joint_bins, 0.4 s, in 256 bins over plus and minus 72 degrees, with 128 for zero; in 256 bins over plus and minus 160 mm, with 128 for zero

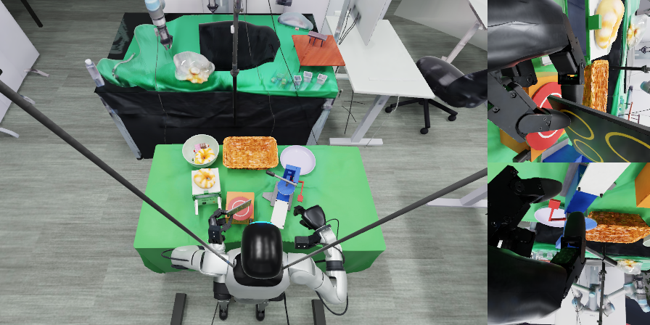R joints 22 -46 -22 -29 -28 -23 11, 223 -182 211, 33 27 -91, 70 57 42, 27, tips -3 70 125, 2 104 125, -40 49 63. L joints -17 50 -81 0 -40 -49 74, 251 107 161, 57 -81 12, -80 -58 -13, 7, tips -12 -78 120, -8 -93 118, -51 -47 58. Camera -164 47 1265, 53 1 -85, 3 -100 1

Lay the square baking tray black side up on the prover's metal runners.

128 128 128 128 128 128 128 86 128 128 128 128 128 128 128 128 128 140 114 140 103 88 118 139 0 128 128 128 128 128 128 128 128 128
